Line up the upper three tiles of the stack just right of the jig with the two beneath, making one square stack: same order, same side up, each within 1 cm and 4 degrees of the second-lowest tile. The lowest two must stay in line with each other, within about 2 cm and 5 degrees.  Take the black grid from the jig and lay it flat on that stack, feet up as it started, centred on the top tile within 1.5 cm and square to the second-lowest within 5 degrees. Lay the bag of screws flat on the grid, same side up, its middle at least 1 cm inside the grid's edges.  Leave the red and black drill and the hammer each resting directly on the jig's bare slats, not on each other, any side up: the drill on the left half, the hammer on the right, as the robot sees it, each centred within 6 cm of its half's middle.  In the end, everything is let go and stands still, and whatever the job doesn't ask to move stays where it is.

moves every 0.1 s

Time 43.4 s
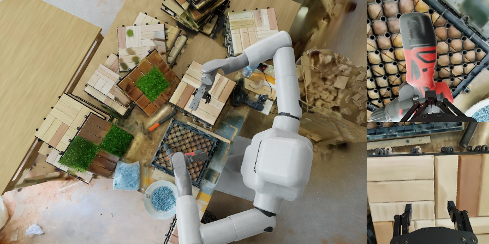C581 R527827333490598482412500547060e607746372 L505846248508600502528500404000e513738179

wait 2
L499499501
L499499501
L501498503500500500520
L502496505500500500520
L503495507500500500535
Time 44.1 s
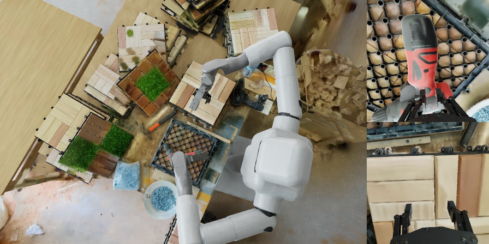C581 R527827333490598482412500547060e607746372 L505845249509600502528500404022e513737180

L503495508500500500523
L504496508500500500533
L504496507500500501523
L503502506500500501526
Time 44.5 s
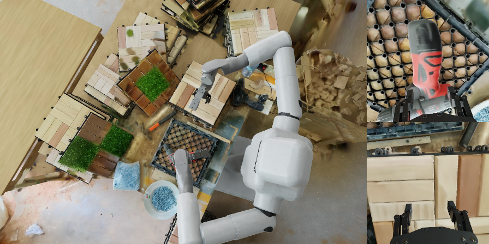C581 R527827333490598482412500547060e607746372 L507844252508600502528500404060e513737182

L503507506501501500516
L502516504501501499509
L501520501
L501519499
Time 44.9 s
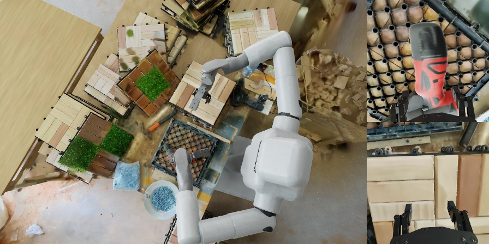C581 R527827333490598482412500547060e607746372 L507850253509600503527501404072e512740183

L500515500
L500513500
L500511500
L500509500
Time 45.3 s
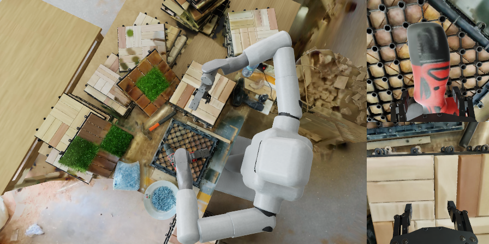C581 R527827333490598482412500547060e607746372 L507854253509600503527500404072e511743185

L500508501
L500506500
L500506500e499510499
L500507500e499511499
